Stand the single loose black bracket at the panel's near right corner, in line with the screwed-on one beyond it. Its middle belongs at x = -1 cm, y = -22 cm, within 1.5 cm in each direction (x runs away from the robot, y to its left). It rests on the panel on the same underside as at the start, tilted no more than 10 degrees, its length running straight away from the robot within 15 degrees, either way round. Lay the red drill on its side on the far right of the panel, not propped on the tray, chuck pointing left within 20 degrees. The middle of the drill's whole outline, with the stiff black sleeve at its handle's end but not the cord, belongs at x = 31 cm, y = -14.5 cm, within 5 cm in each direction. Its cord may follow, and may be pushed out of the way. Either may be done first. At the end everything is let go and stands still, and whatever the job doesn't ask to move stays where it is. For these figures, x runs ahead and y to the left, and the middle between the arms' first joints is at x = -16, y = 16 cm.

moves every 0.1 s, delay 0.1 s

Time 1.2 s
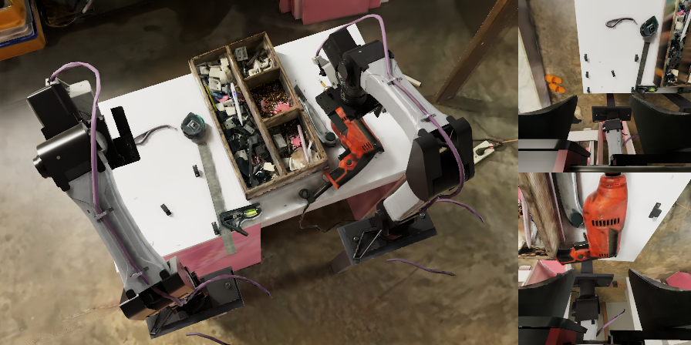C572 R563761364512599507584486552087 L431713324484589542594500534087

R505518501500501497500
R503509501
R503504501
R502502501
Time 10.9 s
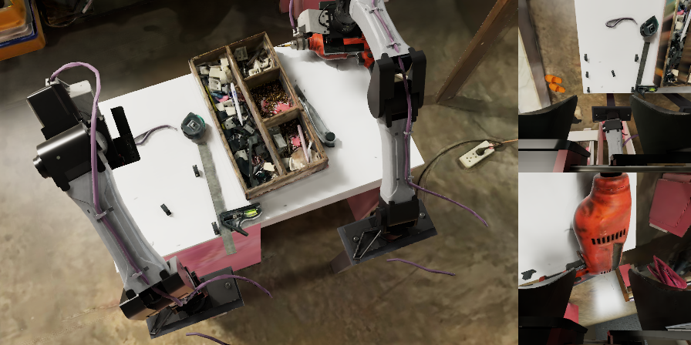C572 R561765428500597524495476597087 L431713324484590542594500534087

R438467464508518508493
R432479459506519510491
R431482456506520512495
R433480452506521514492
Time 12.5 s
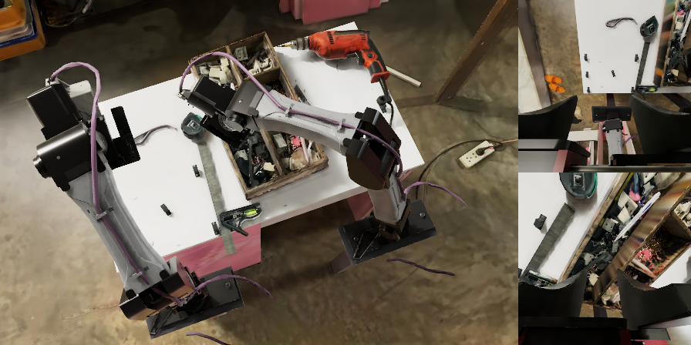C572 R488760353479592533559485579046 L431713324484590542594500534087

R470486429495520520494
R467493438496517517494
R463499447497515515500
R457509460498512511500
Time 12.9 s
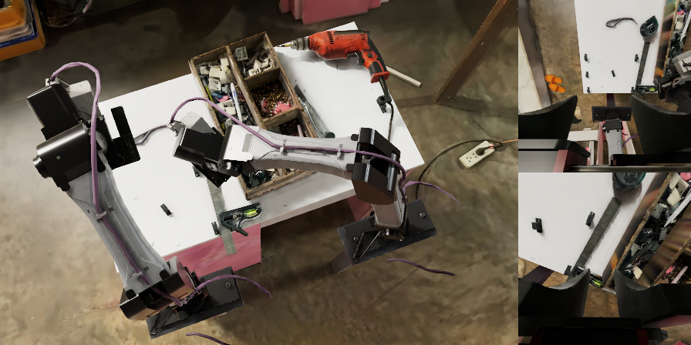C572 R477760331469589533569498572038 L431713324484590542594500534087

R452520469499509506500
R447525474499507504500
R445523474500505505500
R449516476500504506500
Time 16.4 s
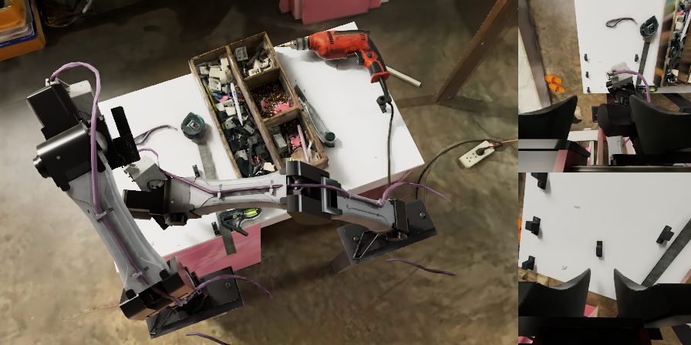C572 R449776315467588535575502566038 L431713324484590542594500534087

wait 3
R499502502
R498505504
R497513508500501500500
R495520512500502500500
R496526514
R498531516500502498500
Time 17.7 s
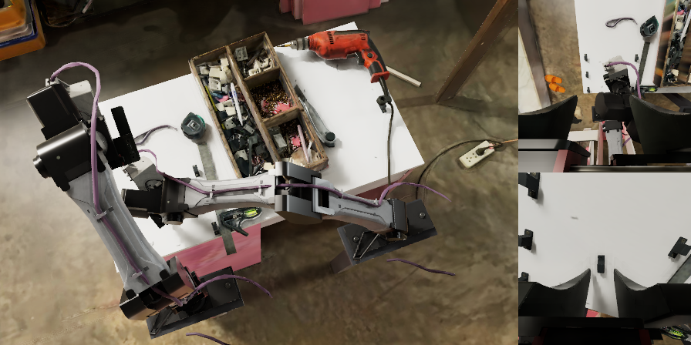C572 R444786318465587536576504564038 L431713324484590542594500534087

R507521507500500497500
R508519507500500496500
R509518507500500496500
R509518507500500495500
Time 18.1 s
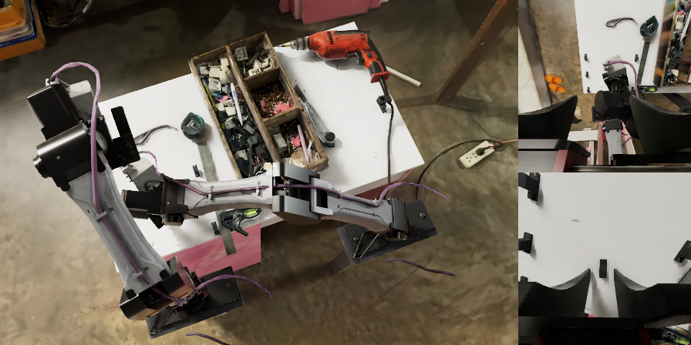C572 R443787318464586536576505564038 L431713324484590542594500534087

R510518507500500495500
R510518506500500495500
R510518506500500495500
R510518507500500495500
R510518507500500495500
R510518506500500495500
R510518506500500495500
R510518507500500495500
R510518507500500495500
R510518507500500495494
R510518507500500495494
R510518506500500495488
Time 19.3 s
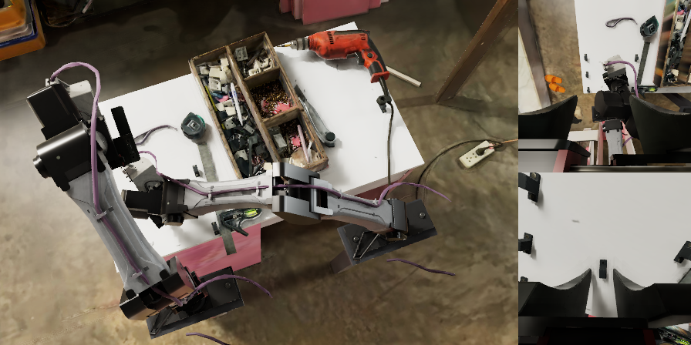C572 R443787318464586536576505564033 L431713324484590542594500534087

R510518506499500495488
R509517505499500496488
R509517503499500496488
R509517502498500496489
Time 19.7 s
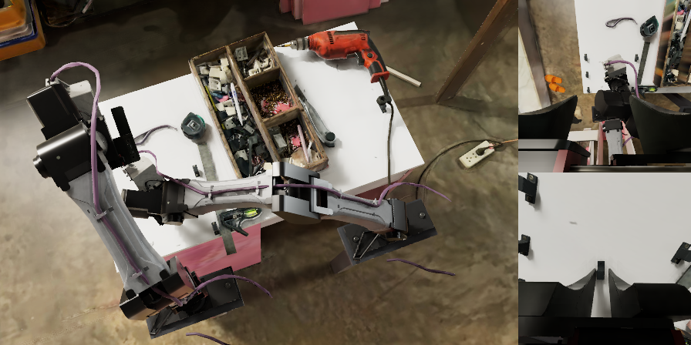C572 R444787320465585538577503564016 L431713324484590542594500534087

R509517501498500496491
R509517500497500496493
R509517500497500496494
R509517500497500496495
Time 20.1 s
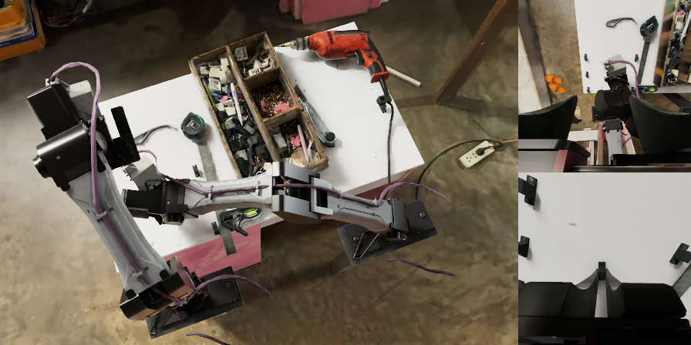C572 R444787320465585538577503564010 L431713324484590542594500534087

R509517500497500496504
R509511500497500496500
R509506499497500496500
R508490499497499497500
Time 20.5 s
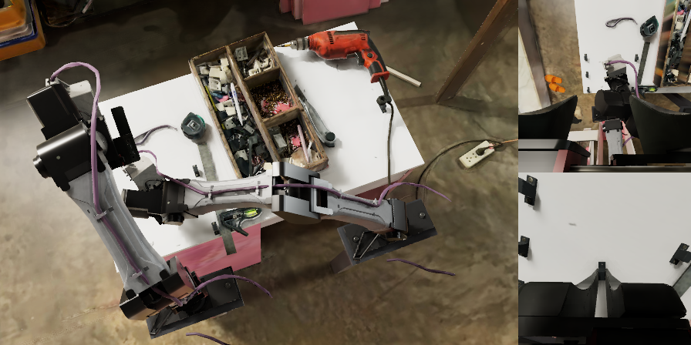C572 R444787320465585538577503564011 L431713324484590542594500534087

R507473498497499499500
R511455501497500502500
R514438504498501506500
R528425511498503508500
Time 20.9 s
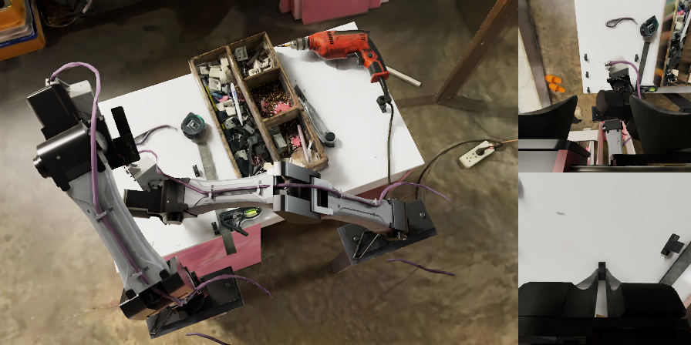C572 R449784319471588537577498564011 L431713324484590542594500534087

R543422517499504507500
R558432523499506505500
R566444525500506503500
R573458524500506502500
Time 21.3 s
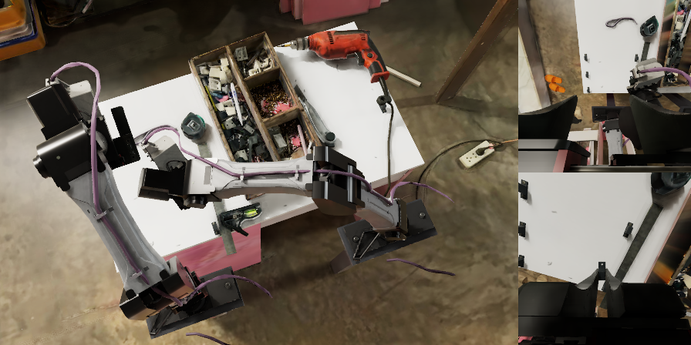C572 R466764326470587539580501560011 L431713324484590542594500534087

R575466523500505501500
R577475524500505502500
R577483524500504502500
R579490523500504502500
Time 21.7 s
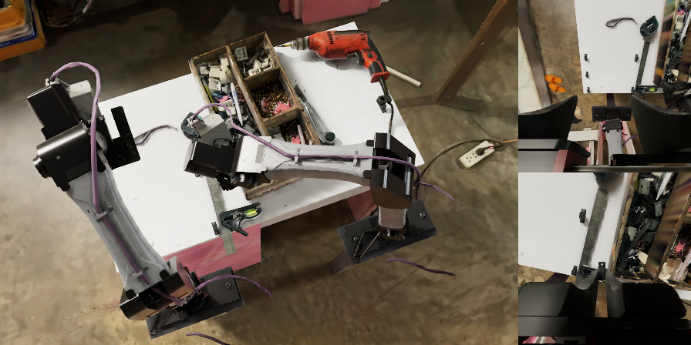C572 R492757335475587542585499552011 L431713324484590542594500534087

R578493521500503502500
R578495520500502502500
R577496519500501502500
R577498519500501501500
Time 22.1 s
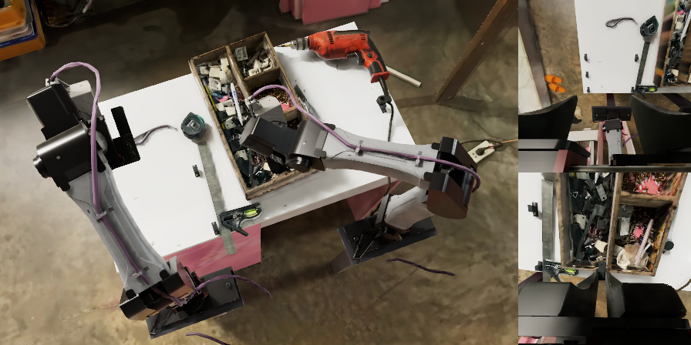C572 R519756343479587545590499544011 L431713324484590542594500534087

R576500518500500501500
R575504513500498500500
R573509509499497500500
R569515503499495500500
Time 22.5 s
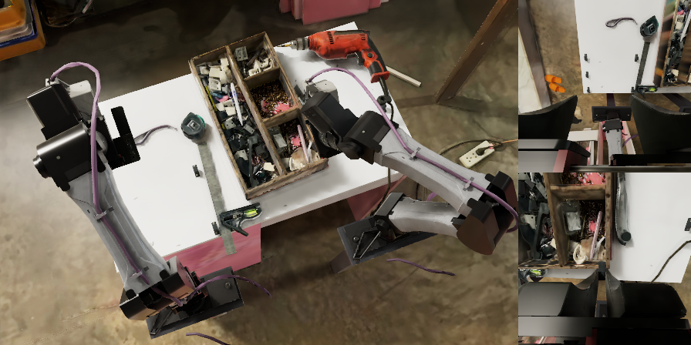C572 R546756352483586548594500535011 L431713324484590542594500534087

R565519499499493500500
R560522495499491501500
R557523495499489502500
R554524496500488502500
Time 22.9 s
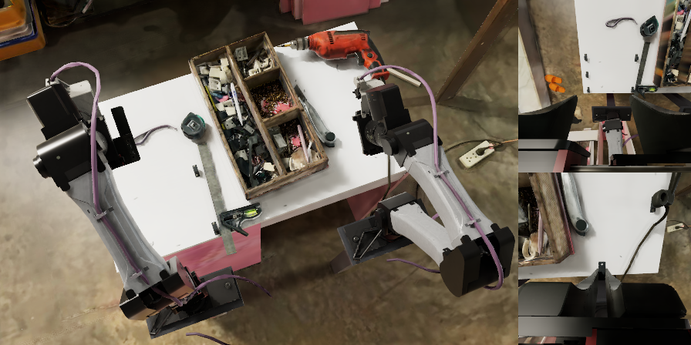C572 R572763353488588547597499526011 L431713324484590542594500534087

R551523498502486503500
R545524501504485503500
R540526503505485503500
R527531502504485503500
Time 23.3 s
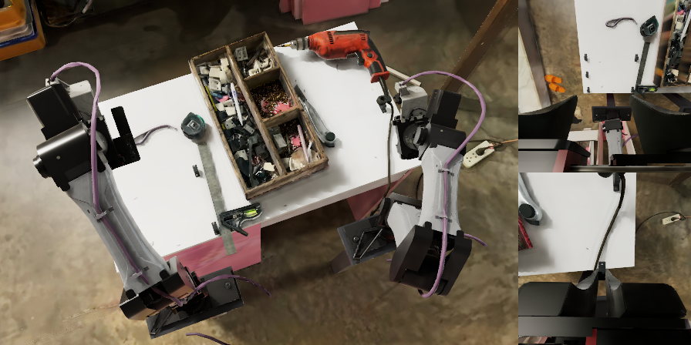C572 R593771353488588545597500525011 L431713324484590542594500534087

R517533502505486503500
R505531501505488503500
R498530500504491503500
R493523499504493503500
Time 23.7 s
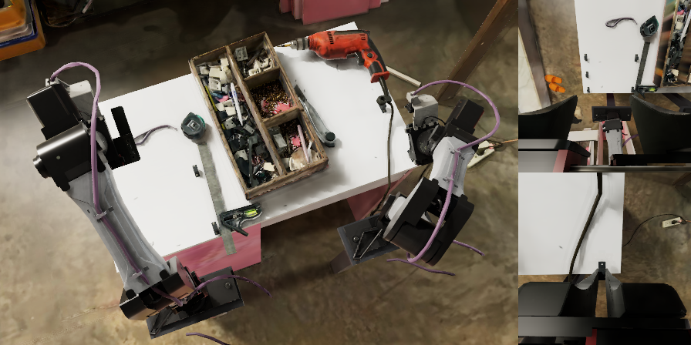C572 R600783354485588545595500532011 L431713324484590542594500534087

R491518498503495503500
R492511499503497503500
R492508500503497504500
R492504500503498504500
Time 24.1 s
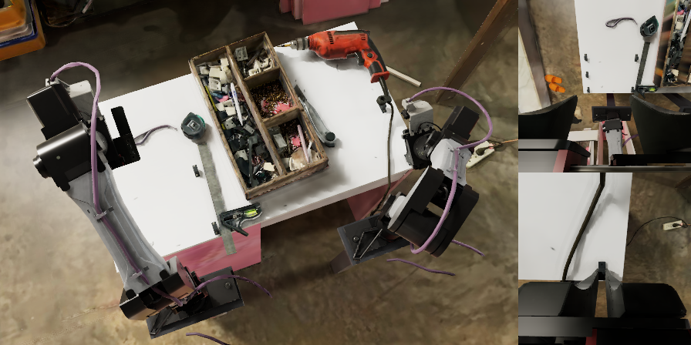C572 R600787354484588545594500534010 L431713324484590542594500534087

R492504498502498504500
R492504497502498503500
R492504497502498503500
R492504497502498503500
R492504497502498503500
R492504497502498503500
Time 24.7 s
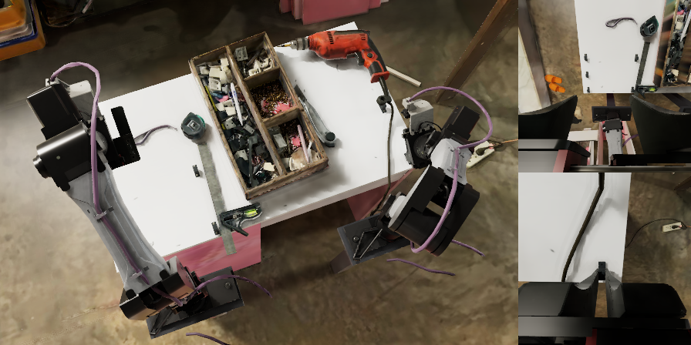C572 R600787354483587546594500534010 L431713324484590542594500534087

R492504496501498503500
R492504496500498503500
R492504496500498503500
R496502498500499502514
